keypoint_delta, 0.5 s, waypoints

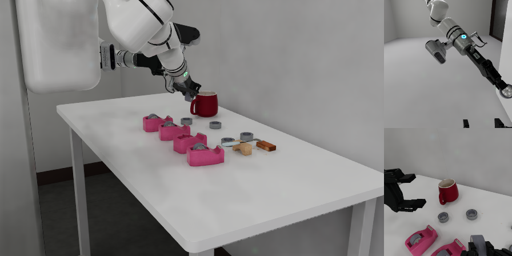R -9 270 1228, 17 56 81, 93 19 -33, 18. L -73 197 1341, 75 -4 -66, 1 100 -5, 47. Camera 440, 0 29 96, 100 0 0

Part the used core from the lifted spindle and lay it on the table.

R522469483479417529449403553 L526502449501495500501504500
